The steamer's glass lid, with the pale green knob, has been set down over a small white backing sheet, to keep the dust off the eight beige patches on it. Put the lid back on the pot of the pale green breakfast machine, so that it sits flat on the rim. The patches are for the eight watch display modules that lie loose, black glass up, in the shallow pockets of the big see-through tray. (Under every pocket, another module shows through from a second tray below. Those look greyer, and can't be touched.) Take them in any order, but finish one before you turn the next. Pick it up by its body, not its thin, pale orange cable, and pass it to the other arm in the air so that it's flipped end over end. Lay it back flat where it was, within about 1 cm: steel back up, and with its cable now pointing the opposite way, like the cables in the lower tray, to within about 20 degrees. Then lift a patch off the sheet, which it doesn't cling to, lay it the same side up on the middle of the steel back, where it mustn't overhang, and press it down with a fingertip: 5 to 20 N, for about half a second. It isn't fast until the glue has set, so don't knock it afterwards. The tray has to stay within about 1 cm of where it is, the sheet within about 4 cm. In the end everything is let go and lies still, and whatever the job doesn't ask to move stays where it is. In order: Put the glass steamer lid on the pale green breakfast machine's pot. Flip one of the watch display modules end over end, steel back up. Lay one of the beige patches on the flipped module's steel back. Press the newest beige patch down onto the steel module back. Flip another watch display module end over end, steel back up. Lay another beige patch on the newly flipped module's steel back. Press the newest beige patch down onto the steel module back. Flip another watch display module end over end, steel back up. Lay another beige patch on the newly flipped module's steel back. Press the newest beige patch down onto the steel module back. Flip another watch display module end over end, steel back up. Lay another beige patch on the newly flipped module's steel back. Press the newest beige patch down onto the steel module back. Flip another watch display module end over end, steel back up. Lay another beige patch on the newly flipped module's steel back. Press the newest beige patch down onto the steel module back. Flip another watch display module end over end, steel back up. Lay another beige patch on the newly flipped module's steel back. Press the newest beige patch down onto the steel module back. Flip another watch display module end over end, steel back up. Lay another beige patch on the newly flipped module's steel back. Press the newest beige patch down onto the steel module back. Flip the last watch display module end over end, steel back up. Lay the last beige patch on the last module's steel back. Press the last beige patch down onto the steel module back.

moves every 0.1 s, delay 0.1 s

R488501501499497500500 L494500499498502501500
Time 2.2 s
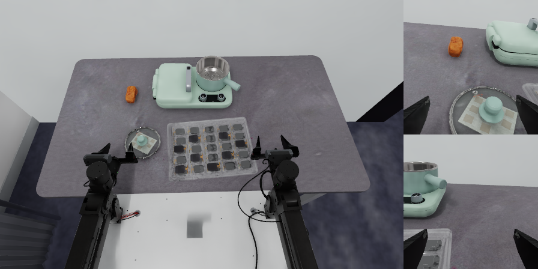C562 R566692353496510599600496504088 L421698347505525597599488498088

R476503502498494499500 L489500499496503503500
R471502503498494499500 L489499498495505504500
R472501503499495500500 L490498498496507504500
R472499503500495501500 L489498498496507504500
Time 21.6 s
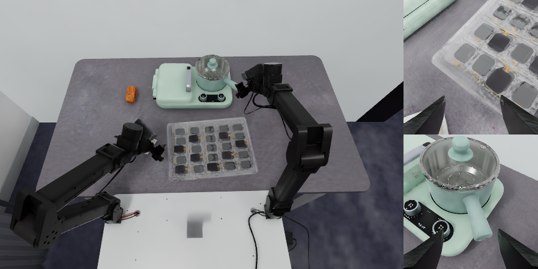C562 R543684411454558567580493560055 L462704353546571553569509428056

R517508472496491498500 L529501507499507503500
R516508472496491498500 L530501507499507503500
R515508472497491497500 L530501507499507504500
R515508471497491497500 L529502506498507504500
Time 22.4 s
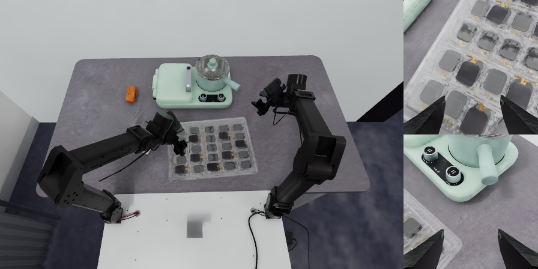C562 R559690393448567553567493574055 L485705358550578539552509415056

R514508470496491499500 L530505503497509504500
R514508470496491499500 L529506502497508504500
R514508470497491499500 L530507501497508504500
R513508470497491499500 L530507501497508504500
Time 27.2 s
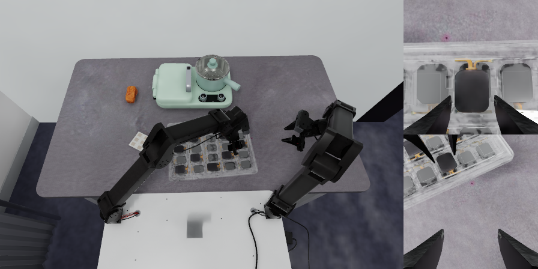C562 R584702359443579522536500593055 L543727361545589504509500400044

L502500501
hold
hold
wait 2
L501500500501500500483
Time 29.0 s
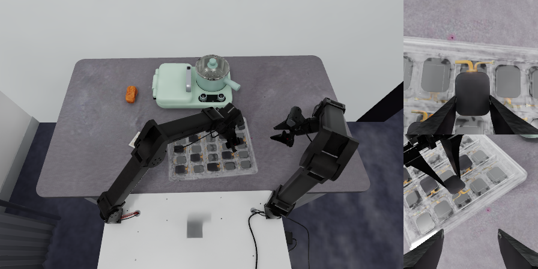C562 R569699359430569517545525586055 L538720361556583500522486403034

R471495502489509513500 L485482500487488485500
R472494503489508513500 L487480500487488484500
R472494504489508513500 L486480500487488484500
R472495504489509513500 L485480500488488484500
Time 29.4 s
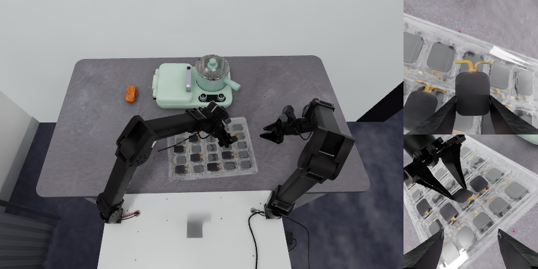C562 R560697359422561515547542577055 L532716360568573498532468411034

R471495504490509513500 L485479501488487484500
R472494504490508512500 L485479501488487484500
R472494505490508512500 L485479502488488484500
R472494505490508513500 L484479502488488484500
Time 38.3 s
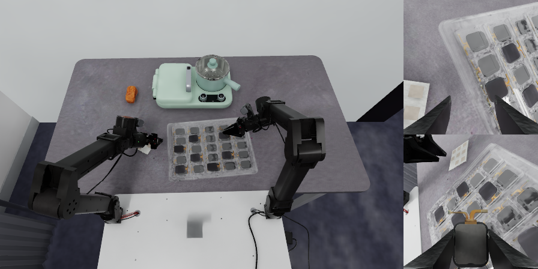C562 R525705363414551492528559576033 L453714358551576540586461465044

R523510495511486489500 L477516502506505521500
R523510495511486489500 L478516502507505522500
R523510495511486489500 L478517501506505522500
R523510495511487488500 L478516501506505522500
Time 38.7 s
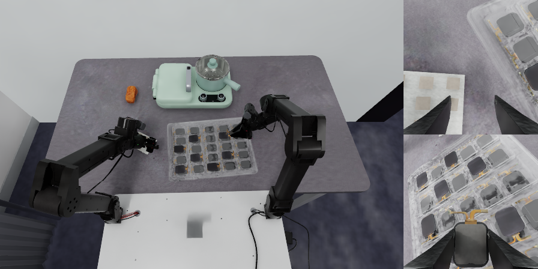C562 R534709363425565488521540589033 L444720358531585543590489458044

R523510495510487488500 L486509502504504513500
R523509495510487489500 L494503502502502505500
R522508496510487489500
R522508496511487489500
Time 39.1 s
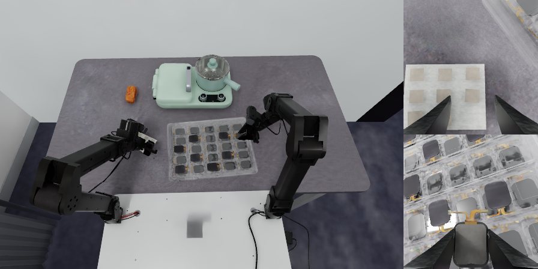C562 R543714363438578488510523597033 L441722359522587545589500455044

R521508496510488490500
R518507496508490491500
R514505496506492493500
R508502495503495497500
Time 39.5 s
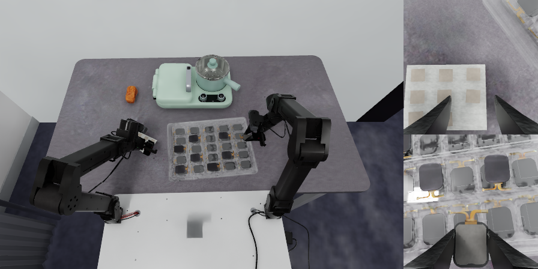C562 R550717363451587492497508600033 L441722359522586545589501455044

R507501495502497498500
R507501495502497497500
R507502496502496497500
R507502496502496497500
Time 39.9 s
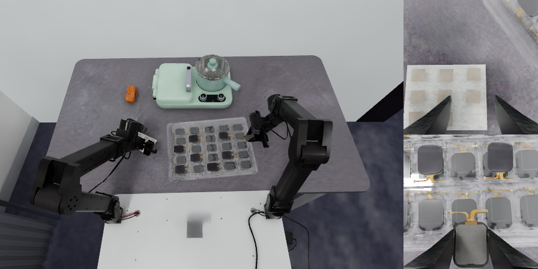C562 R553718364455589494492502600033 L441722359522586545589501455044

R507502495502497497500
R506502495502497497500
R504500495
R501499495
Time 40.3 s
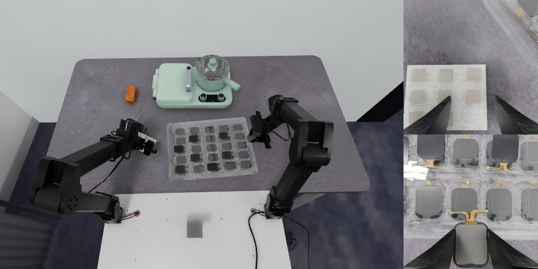C562 R555720364460591497487498599033 L441722359522586545589501455044

R500498495497501501500
R499499495497501502500
R499499495497501502500
R499499495497501502500
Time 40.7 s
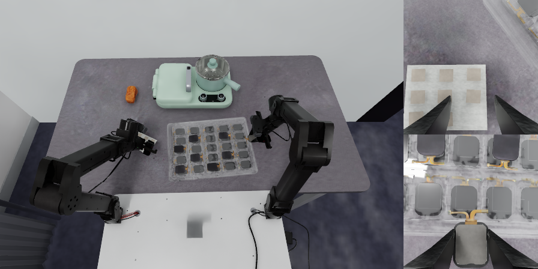C562 R556720364460591497487498599033 L441722359522586545589501455044

R498499495497501502500
R498499497
R498499499
hold
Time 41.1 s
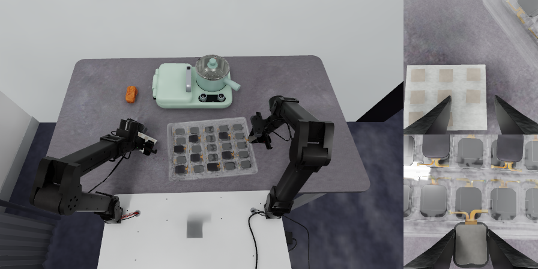C562 R555719362458591495487500599033 L441722359522586545589500455044

hold
hold
hold
R489505499 L504504507500500500484
R480508498 L508508512500501500484
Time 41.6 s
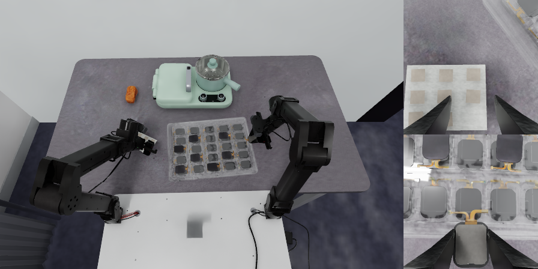C562 R555719362458591495488500599033 L441723359522587545589500455041

R482507499 L507505512501501500490
R486506501 L506503511
R487507501 L506504510
R486508499 L506504509
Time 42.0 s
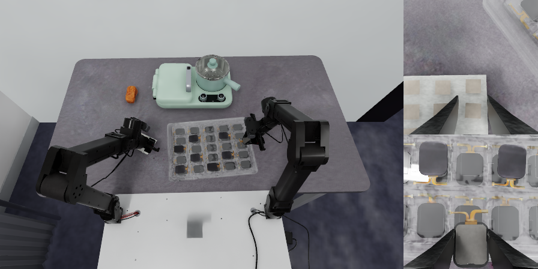C562 R548722362458591494487500599033 L443726363523587544589500454029

R489507500 L504503508
R493505500 L502501506
R496505500 L501502504
R497507500 L501503503
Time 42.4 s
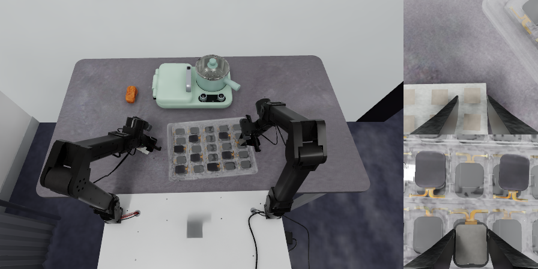C562 R545724361458591495488500599033 L444727364523587544589500454029

R497508500 L501505503
R497509501 L501506502
R497508501 L500505501
R498505500 L500503501
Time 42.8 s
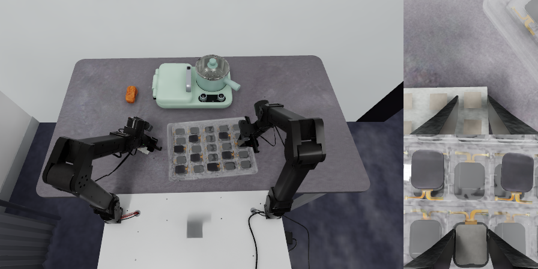C562 R544727361458591494488501599033 L445729365523586545589500454029

R498502500 L500502500
L499502499
L499502498
L499502499
L499502499
L500502498
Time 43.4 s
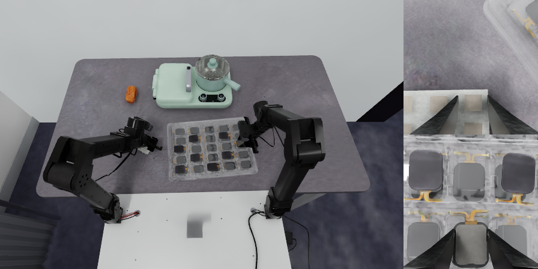C562 R543727361458591495488500599033 L445729366523586546589500454029

L500502498
L500501499
hold
L499501499
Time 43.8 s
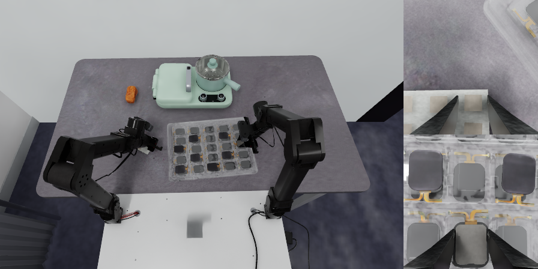C562 R543727361458591495488500599033 L445729366523586546589501454029

L499501499
hold
R500500500500500500514 L499501499500500501480
R500500500500500500510 L499501499500500501480
R501500499500500499505 L500501498499501500489
L500501498499501500494
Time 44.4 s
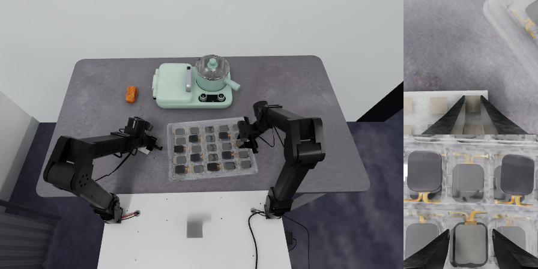C562 R543727361458591495488500599043 L445729366523586546589501454016

L499501498499501500494
L499501499500500501494
R501497500 L500497500500500500504
R500494499 L501493500
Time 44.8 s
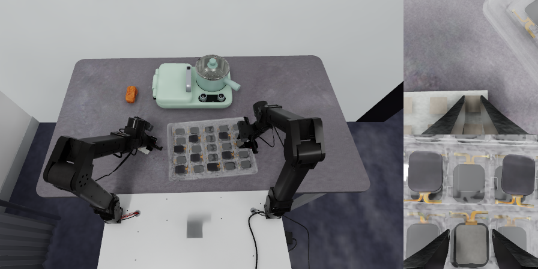C562 R543727361459591495488500599043 L445729366523586546589501454016

R504481500501506503500 L506481500500506500500
R509470501502512506500 L511469502501512500500
R516473501501513507500 L524471504503514499500
R520482498500510506500 L533483503503513498500
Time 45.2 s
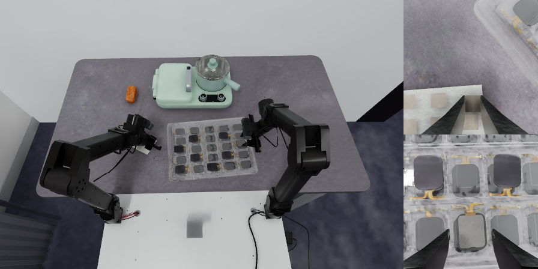C562 R547719361455589502498498600043 L447723364525588541584501445016

R523488497499508506500 L536492501502511498500
R524487497501507506500 L536491504503509497500
R524486498501506505500 L537490505504509497500
R523485499502506505500 L536490505503508497500
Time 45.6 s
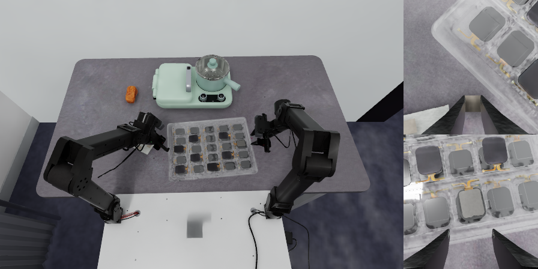C562 R556716360452587505509499600043 L458723363530588536576500435016

R523486499501506505500 L536491505503508497500
R523485499502506505500 L536491505503508497500
R523485499502506505500 L536491504503508497500
R523485499502506505500 L536491504503508497500
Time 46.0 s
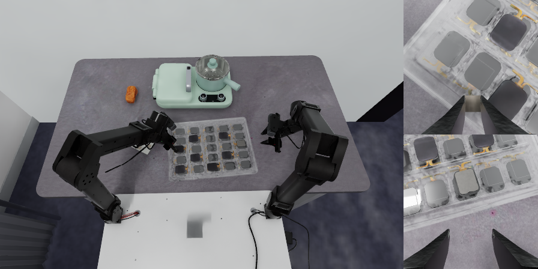C562 R566712360449585510518499598043 L470722363535588532568500427016

R524485500502506505500 L537491504503508498500
R524486499502507505500 L537491503503508498500
R524486499501507505500 L537491503503508497500
R523486499501506505500 L536491504503508497500
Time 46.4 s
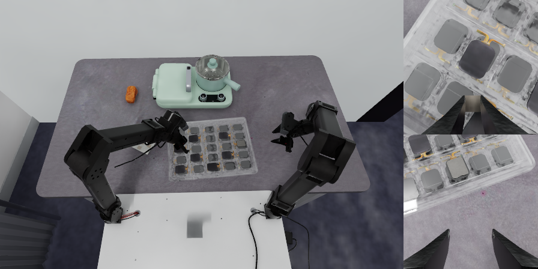C562 R576707359446583516528499596043 L483722362538588528560500420016

R523486499502506505500 L537491503503509497500
R523486498502507505500 L538491502503509497500
R514490500501504504500 L538491501502509497500
R504495501501501503500 L538491501502509497500
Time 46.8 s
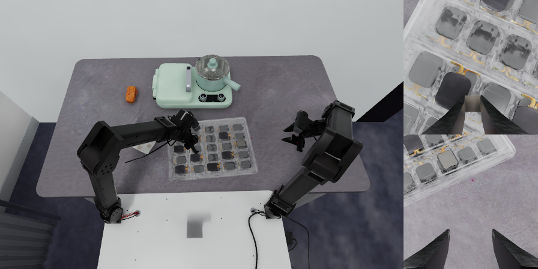C562 R586702359445580522537500593043 L496721362541588524550501413016

R498498501 L538492501502509496500
R499498501 L538492500502509496500
R499498501 L538492500501509497500
R499498501 L539491500501510497500
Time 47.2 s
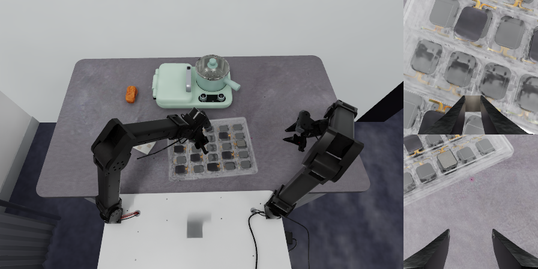C562 R586702359444580522536500593043 L506721362543588520541501409016

L538492500501510497500
L538492499501510496500
L538492498501509496500
L538492498501509497500
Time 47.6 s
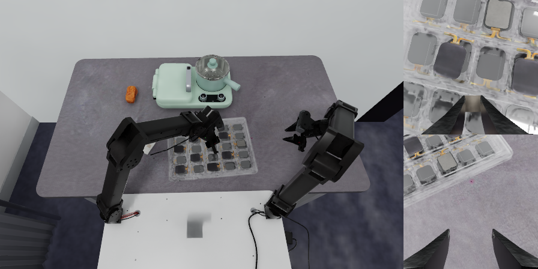C562 R586702359443579522537500593043 L520720362546588514529500404016

L535492498501509497500
L530493499501508497500
L526493500501507497500
L518494500501504497500
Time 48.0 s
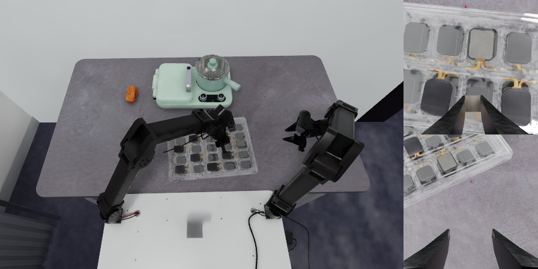C562 R586702359443579523537500593043 L530720361547588510520501402016

L516494499500504497500
L517494500500504496500
L517494500501504496500
L516494500501503496500
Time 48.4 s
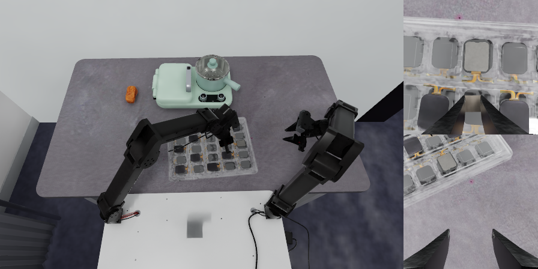C562 R586702359443579523537500593043 L533720361547588508517500401016

L516493500501503497500
L515493500501503497500
L515494499501503497500
L512494500501503496500
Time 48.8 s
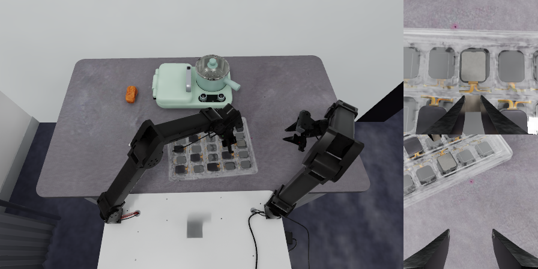C562 R586702359443579523537500593043 L537719361547588507514501401016

L510494501500502496500
L508494501500501496500
L507494502501501497500
L507494502501500497500
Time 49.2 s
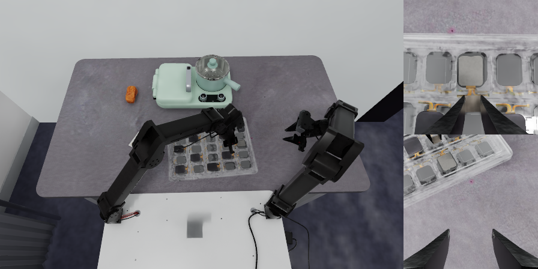C562 R586702359443579523537500593043 L537719360547588506513500401016

L507494502501500496500
L506496501501500497500
L505497501
L502498500
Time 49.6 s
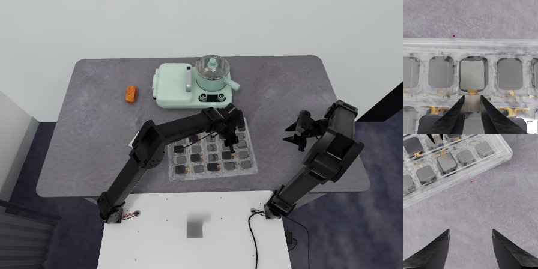C562 R586702359443579523537500593043 L539719361549587507513501401016

L502498500
hold
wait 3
L508504501
L514507501500501500500
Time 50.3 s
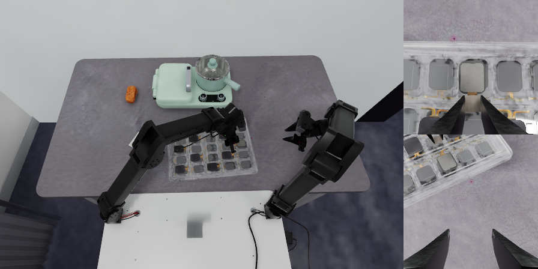C562 R586702359443579523537500593043 L540718362550586508513501401016

L511508500
L507509500
L506507501
L506508500
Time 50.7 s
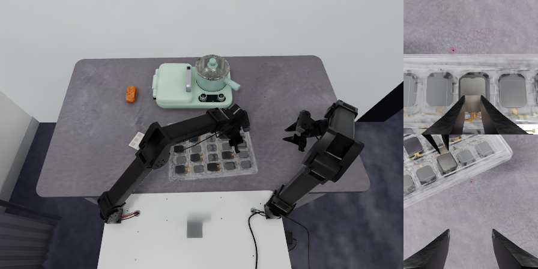C562 R586702359443579523537500593043 L545721362551586507512501401016

L505507500
L503507501
L500508501
L499509501
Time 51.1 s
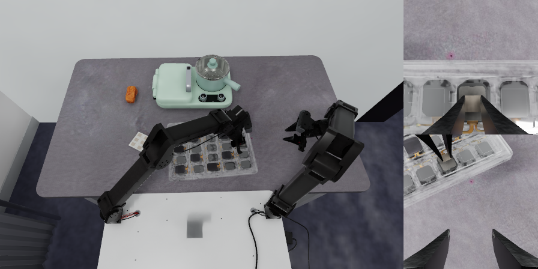C562 R586702359443579523537500593043 L547723362550586506512501401016

L500508501
L499507501
L499504500
L499503501
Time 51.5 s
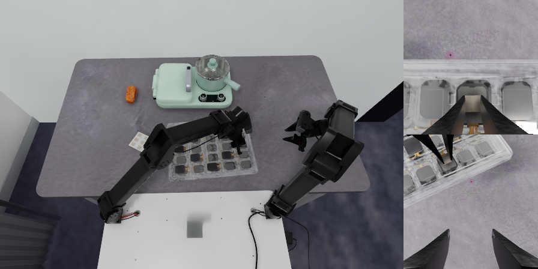C562 R586702359443579523537500593043 L547724362550586506512501401016

L498503501
L498503501
L499502501
L499501501
hold
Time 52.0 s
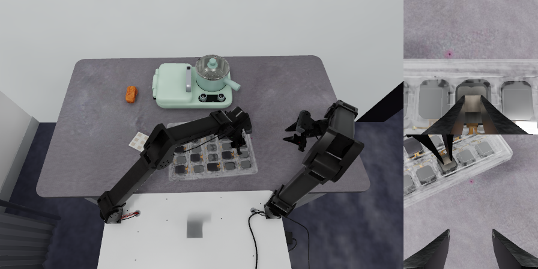C562 R586702359443579523537500593043 L547725362550586507512501401016

hold
hold
L499501500500501500514
L499501500500501500508
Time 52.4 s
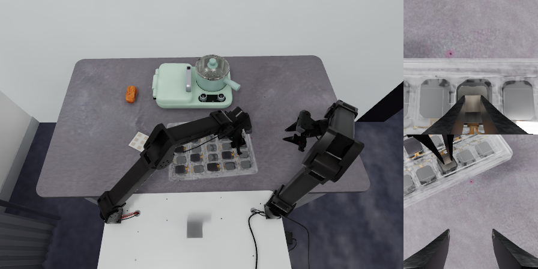C562 R586702359443579523537500593043 L547725362550586507512501401018

hold
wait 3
L500496500
L500492500
L499492506506500500500
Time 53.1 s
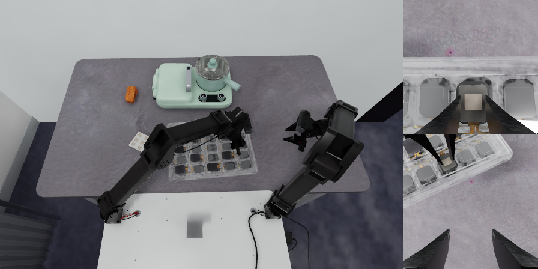C562 R586702359443579523537500593043 L546725362550587507512501401024

L499494512513500501500
L500497511512500501500
L502500505507500500500
L498509499501500502500
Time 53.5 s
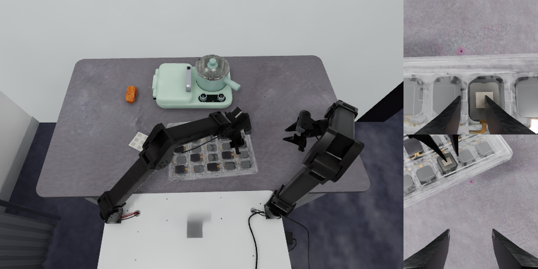C562 R586702359443579523537500593043 L546725365548586515511511401024

L494516497499500504500
L493518496499500504500
L492520496498499505500
L493519496498499505500
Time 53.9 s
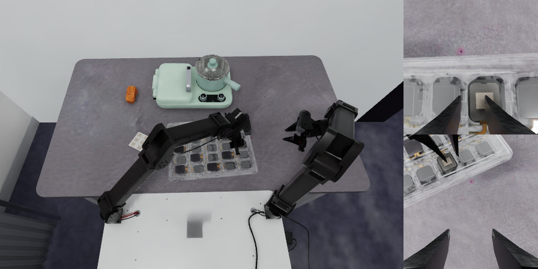C562 R586702359443579523537500593043 L546725365549586516511512401024

L493519496498499506500
L493519496498499506500
L493518496498499505500
L494514496499500504500
